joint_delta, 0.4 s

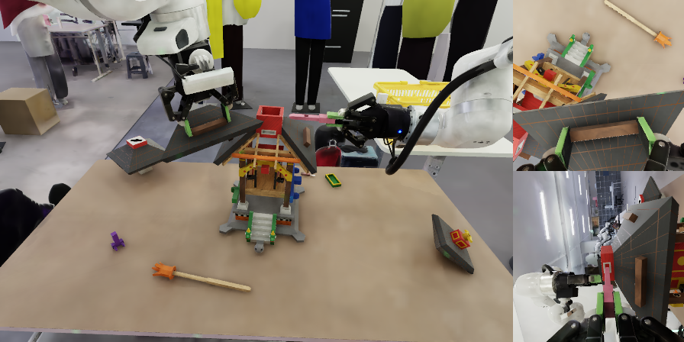R joints -2 -1 2 -132 94 94 -39, 514 -148 301, 10 100 0, 1 0 -100, 13. L joints -57 -17 22 -115 3 108 115, 428 126 315, 7 -15 -99, -48 86 -16, 80. Camera -101 18 577, 82 1 -57, 3 -100 2

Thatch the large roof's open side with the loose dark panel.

R500500500500500500500487 L464539478543494479570460
